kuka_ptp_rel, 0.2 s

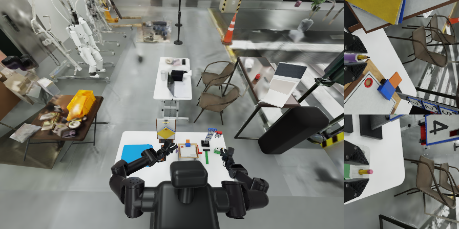R joints -15 -56 55 -70 -73 -13 -14, 499 -467 121, 80 -12 -58, -15 -99 0, 24. L joints -38 40 -74 -91 52 10 10, 508 26 189, 63 -56 -54, -67 -75 0, 17. Camera -81 67 1420, 62 -1 -79, 1 -100 2

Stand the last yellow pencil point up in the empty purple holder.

R: PTP_REL {A1 -2.37, A2 3.38, A3 0.07, A4 5.80, A5 1.05, A6 0.30, A7 2.66}
R: GRIP(24.1)
L: PTP_REL {A1 -0.04, A2 -0.11, A3 0.05, A4 0.20, A5 -0.02, A6 -0.05, A7 -0.16}
L: GRIP(17.9)
